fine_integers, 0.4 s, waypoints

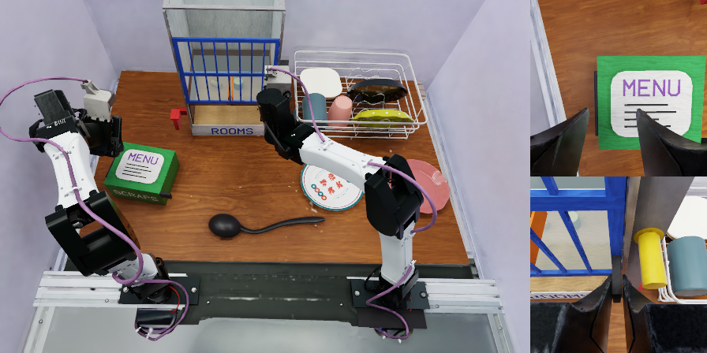R 482 20 206, 97 2 -23, 3 -100 3, 9. L 340 447 166, 66 -12 -74, -18 -98 0, 48. Camera -168 68 934, 49 -3 -87, 1 -100 5
48170,2040,20593,24605,569,19457,870,34048,44664,16627,28615,-2648,11071,4760

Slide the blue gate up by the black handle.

48158,1932,29652,24041,365,20442,0,34058,44637,16636,28597,-2654,11078,4834
